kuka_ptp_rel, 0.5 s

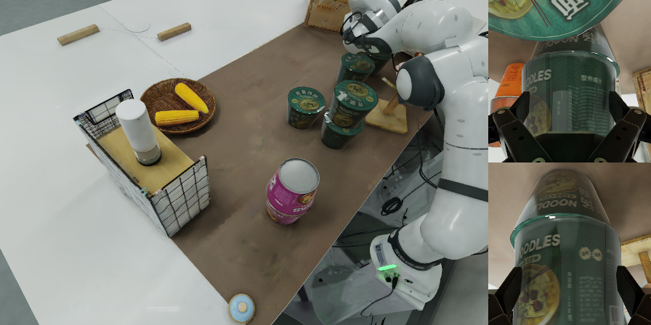R joints -19 -4 8 -131 42 116 65, 501 -317 153, 6 60 -80, -99 12 1, 88. L joints -21 39 -30 -79 -32 130 -96, 521 -235 150, -22 -68 -70, 96 -30 -1, 88. Camera 250 923 755, 34 -44 -83, -72 -69 7

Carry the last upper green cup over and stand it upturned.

R: PTP_REL {A1 -0.26, A2 -1.96, A3 -0.29, A4 1.97, A5 -1.17, A6 -3.31, A7 2.73}
L: PTP_REL {A1 -0.06, A2 -1.58, A3 0.11, A4 1.54, A5 0.50, A6 -2.23, A7 -2.07}
L: GRIP(87.9)
